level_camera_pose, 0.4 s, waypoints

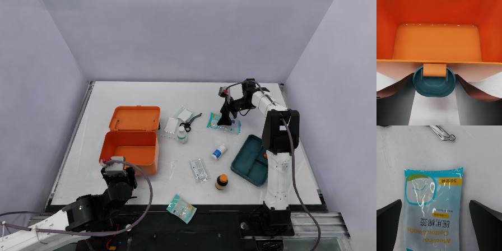R 177 798 596, -80 59 14, 26 13 96, 85. L -228 732 278, -2 33 94, 100 -2 2, 49. Camera 839, 1 83 56, 100 -2 0
R544699399420559514526513596085 L443683319498533594600498502049

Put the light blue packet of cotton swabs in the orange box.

R544704399420559513528516595086 L443684319498534594600501502005
